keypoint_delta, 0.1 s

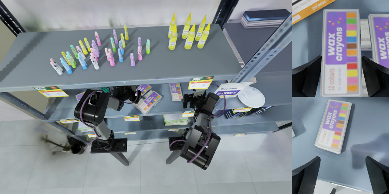R 274 790 475, -26 38 89, 96 1 28, 86. L -64 829 538, 63 42 66, 72 0 -69, 73. Camera 880, 0 85 52, 100 1 0

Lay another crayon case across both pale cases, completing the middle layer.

R500500500496500499504500501 L499505495490504507509505488
